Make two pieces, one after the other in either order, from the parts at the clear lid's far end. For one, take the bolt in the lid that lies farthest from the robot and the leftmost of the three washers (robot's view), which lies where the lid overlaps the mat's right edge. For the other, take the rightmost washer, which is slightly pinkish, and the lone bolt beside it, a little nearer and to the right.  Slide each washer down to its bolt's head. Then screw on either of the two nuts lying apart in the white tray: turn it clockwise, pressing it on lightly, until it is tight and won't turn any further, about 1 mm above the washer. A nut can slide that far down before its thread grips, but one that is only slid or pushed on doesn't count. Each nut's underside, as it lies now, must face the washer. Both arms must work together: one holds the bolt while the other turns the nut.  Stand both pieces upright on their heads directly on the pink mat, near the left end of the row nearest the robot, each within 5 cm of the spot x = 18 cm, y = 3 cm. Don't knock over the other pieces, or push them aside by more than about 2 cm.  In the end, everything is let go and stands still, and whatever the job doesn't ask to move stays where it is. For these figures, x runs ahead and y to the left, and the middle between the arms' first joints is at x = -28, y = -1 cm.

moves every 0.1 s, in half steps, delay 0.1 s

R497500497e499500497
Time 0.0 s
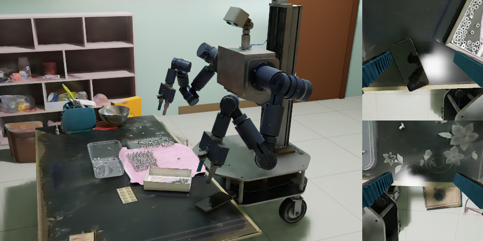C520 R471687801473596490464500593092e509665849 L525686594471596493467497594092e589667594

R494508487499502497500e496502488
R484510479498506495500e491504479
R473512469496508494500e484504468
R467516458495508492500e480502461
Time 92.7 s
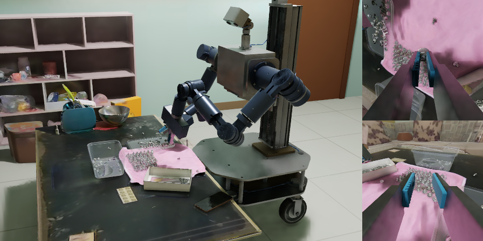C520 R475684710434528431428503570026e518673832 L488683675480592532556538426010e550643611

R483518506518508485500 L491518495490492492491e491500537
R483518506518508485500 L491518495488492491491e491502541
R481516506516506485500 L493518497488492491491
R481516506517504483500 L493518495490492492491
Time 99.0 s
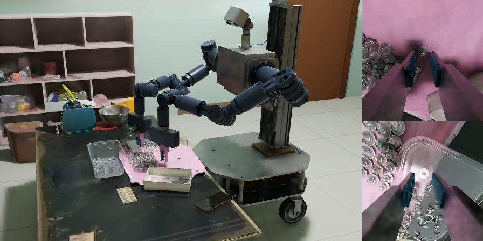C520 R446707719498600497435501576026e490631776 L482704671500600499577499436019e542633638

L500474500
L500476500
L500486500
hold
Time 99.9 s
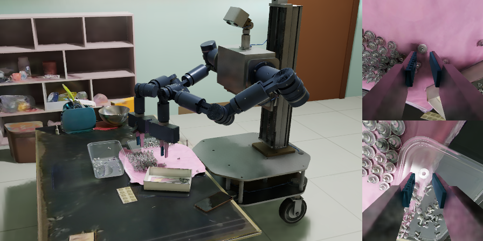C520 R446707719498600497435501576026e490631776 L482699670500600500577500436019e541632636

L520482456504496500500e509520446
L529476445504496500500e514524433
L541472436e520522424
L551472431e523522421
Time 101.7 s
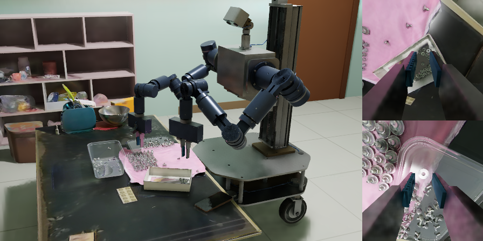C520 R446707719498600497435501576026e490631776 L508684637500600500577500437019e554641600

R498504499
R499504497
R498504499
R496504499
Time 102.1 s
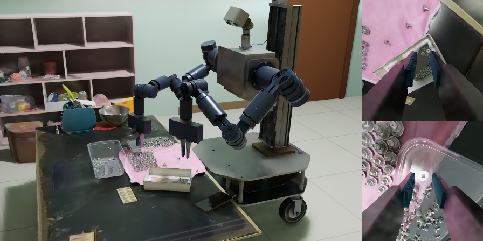C520 R446708719498600497435501576026e491631775 L508684637500600500577500437019e554641600

R496504499
R499504497
R498506499
R498504499
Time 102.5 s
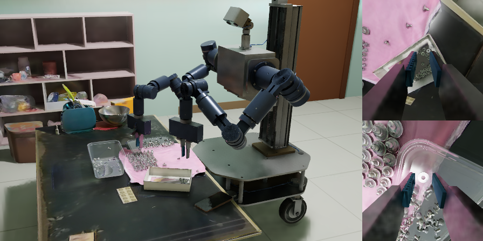C520 R445709718498600497435501576026e491630774 L508684637500600500577500437019e554641600

R499504497
hold
hold
Re493498506
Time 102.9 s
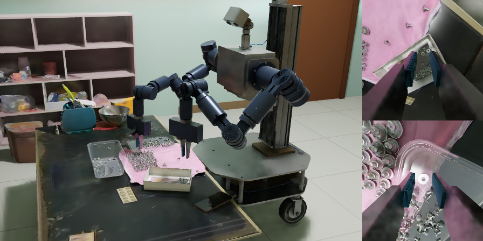C520 R445709718498600497435501576026e492629773 L508684637500600500577500437019e554641600

Re493498506
hold
hold
hold
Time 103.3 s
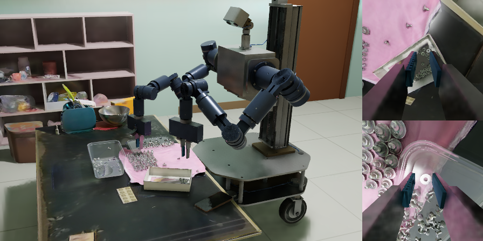C520 R446709717498600497434501576026e492629773 L508684637500600500577500437019e554641600

hold
hold
hold
hold
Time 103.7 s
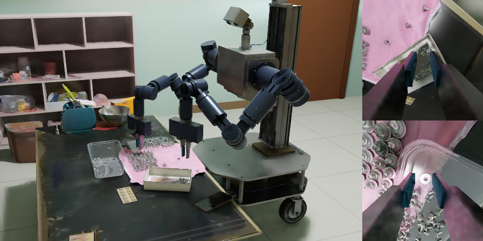C520 R446709718498600497435501576026e491629773 L508684637500600500577500437019e554641600

R497500501
R497502503
R497502503
R497504503
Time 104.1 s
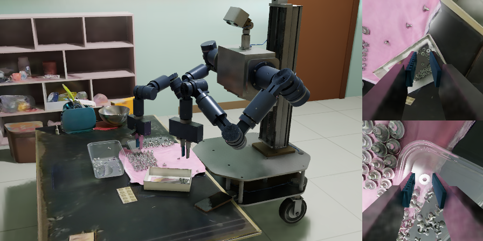C520 R445709718498600497435501576026e491629773 L508684637500600500577500437019e554641600

R497504503
R497502503
R499504502
R500506500
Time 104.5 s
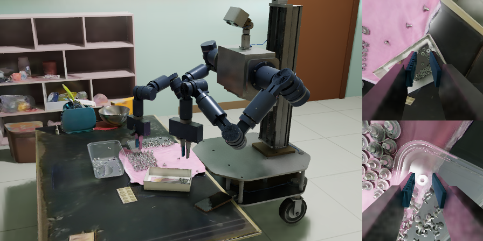C520 R444710718498600497435501576026e491629773 L508684637500600500577500437019e554641600

R500504500
R500502500
R499504502
R500504500
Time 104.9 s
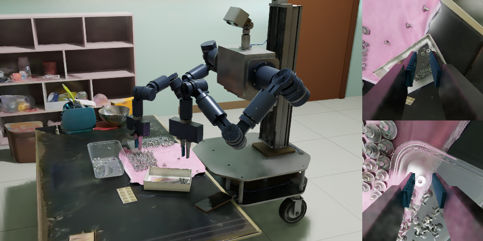C520 R444711719497600497435501576026e491629773 L508684637500600500577500437019e554641600

hold
hold
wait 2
R498500499500500500508
R498500499500500500508
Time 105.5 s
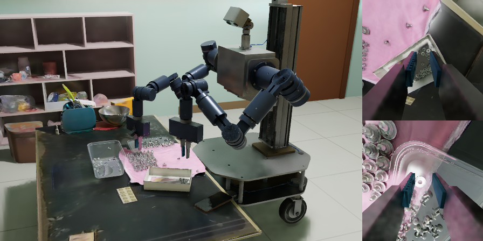C520 R444711719497600497435500576029e492628772 L508684637500600500577500437019e554641600

Re497506507
Re497506507
Re497506507
Re497506507
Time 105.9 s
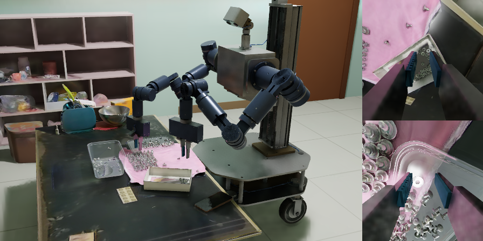C520 R444711719498600497435501576034e492628772 L508684637500600500577500437019e554641600

R500502500e497506507
R500504500e498506506
hold
Re497506507
Re497508509
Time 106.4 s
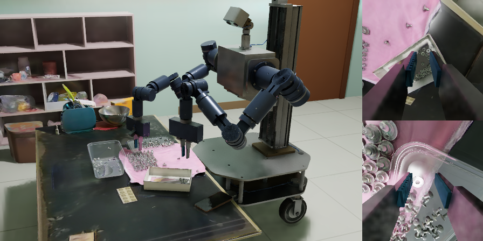C520 R444711718497600497435501576034e492628772 L508684637500600500577500437019e554641600

Re497508509
Re497508509
R505496498e493508512
R510490495e490510515
R508496496
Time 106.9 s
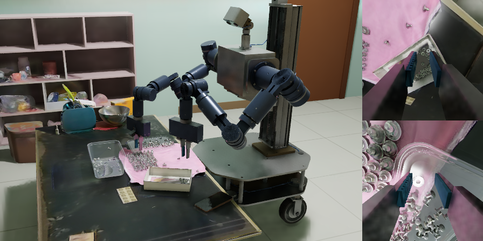C520 R445710717497600497435501576034e492628772 L508684637500600500577500437019e554641600

R504502500
R503504499
R503506499
R502504501
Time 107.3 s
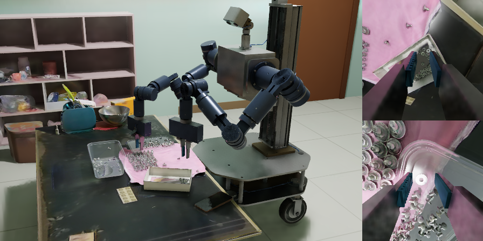C520 R446710717497600497435501576034e491629773 L508684637500600500577500437019e554641600

R500504500
R500504500
R500504500
hold
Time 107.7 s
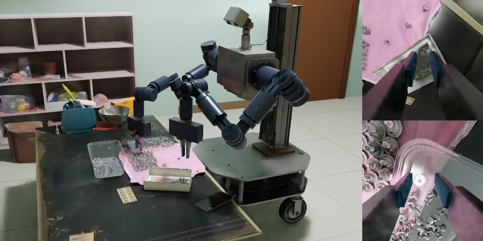C520 R445711718497600497435501576034e492629773 L508684637500600500577500437019e554641600

hold
hold
hold
R500500500500500500478
R500500500500500500478
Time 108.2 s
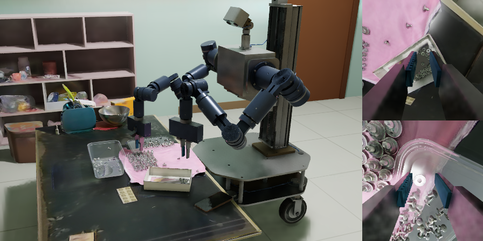C520 R445711718497600497435500576019e492629773 L508684637500600500577500437019e554641600

R503500499500500500493
R502500501500500500494
R500502500500500500494
R500500500500500500494
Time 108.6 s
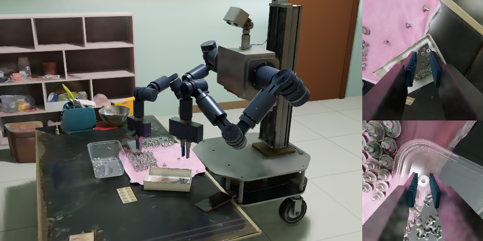C520 R445711718497600497435500576018e491629773 L508684637500600500577500437019e554641600

R501488498500500500504
R500476500
R500472500
R500472500
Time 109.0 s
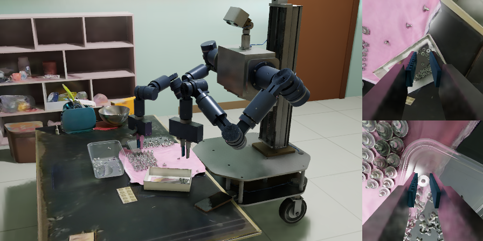C520 R446709717498600497435501576018e491629773 L508684637500600500577500437019e554641600

R500472500
R499472502
R500480500
R500492500
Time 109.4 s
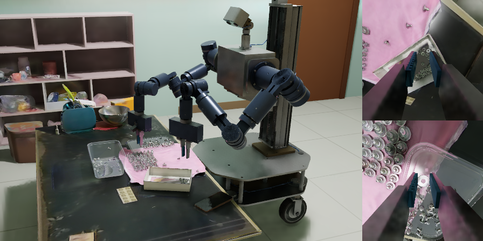C520 R446703717498600497435500576018e489627775 L508684637500600500577500437019e554641600

hold
hold
hold
R513500483499500502500e503504497
R551506442497502503500e517506483
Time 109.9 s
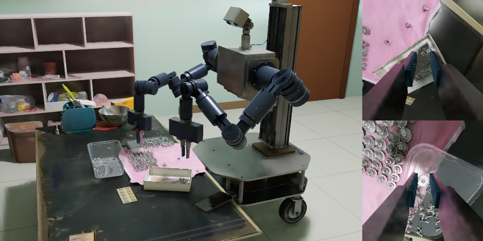C520 R446703717497600497435500576018e490627774 L508684637500600500577500437019e554641600

R602516403494500504500e533510468
R646522383492498504500e545512459
R666526393493498502500e550512457
R653524420494496498500e546508464
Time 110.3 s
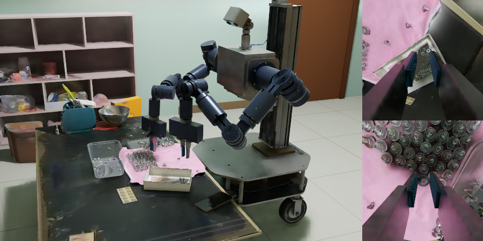C520 R470706696494600493437502577018e496628768 L508684637500600500577500437019e554641600

R602516455e530504477
R540506485e512502492
R507502498
hold
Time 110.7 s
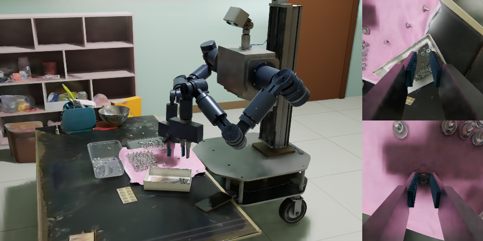C520 R488708687496599490435505576018e502629763 L508684637500600500577500437019e554641600

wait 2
R502502501
R500504500
R500506500
R501506498
R501506498
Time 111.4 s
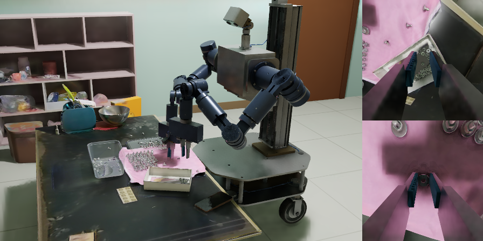C520 R488709687496599490435505576018e502630763 L508684637500600500577500437019e554641600

R502504501
R502504501e508514501
R500506500e509514499
R502504501
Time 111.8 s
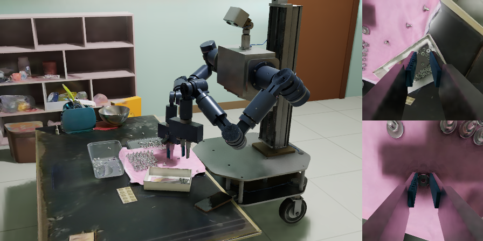C520 R488711688495599491435504576018e503631763 L508684637500600500577500437019e554641600

R500504500
R500506500
R500504500
R500504500
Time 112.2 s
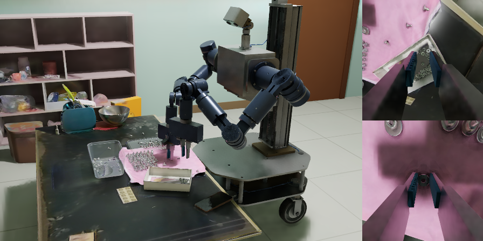C520 R488711688496599491435504576018e504632763 L508684637500600500577500437019e554641600

R502504501
hold
hold
hold
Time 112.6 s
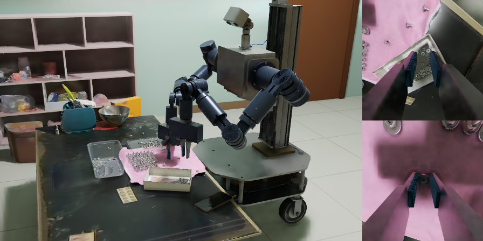C520 R488712688496599491435504576018e504632763 L508684637500600500577500437019e554641600

hold
R500500500500500500514
R500502500500500500507
hold
hold
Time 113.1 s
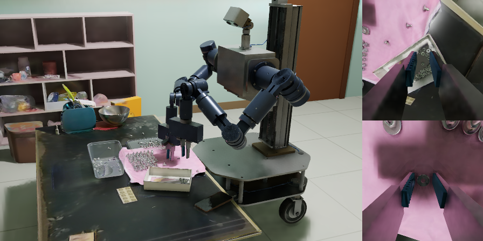C520 R488712688495599491435504576026e504632763 L508684637500600500577500437019e554641600

hold
R501488498
R501476498
R500472500
R500472500
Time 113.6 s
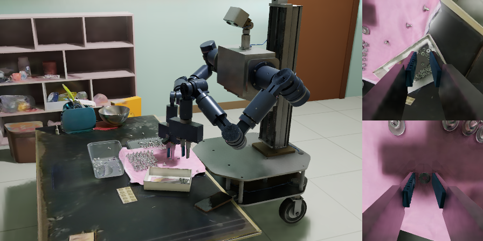C520 R489709688496599491435504576025e503631763 L508684637500600500577500437019e554641600

R500472500
R498472499
R498484499
Re504508500
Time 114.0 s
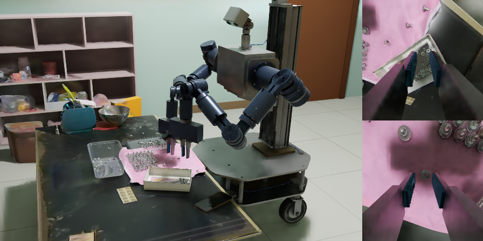C520 R489704687496599491435504576025e502629763 L508684637500600500577500437019e554641600

Re504510500
hold
hold
hold
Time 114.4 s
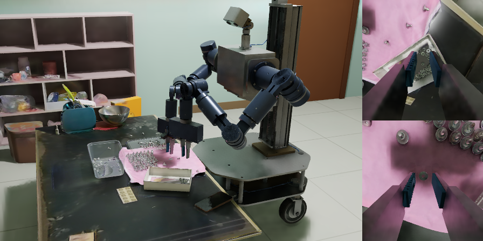C520 R488703688495599491435504576025e502629763 L508684637500600500577500437019e554641600

hold
hold
R498500506500502500500e496504505
R490500515499510497500e491512514
R478500530500518494500e485522524
